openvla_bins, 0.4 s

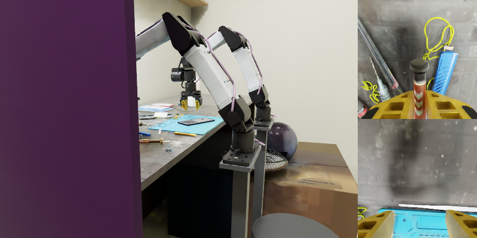R 66 -56 1341, 6 98 20, 95 1 -30, 50. L -199 9 963, -5 97 23, 38 -19 90, 11. Camera 250, -1 -98 -20

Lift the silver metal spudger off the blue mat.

128 136 129 129 129 128 162 166 127 119 128 132 129 0
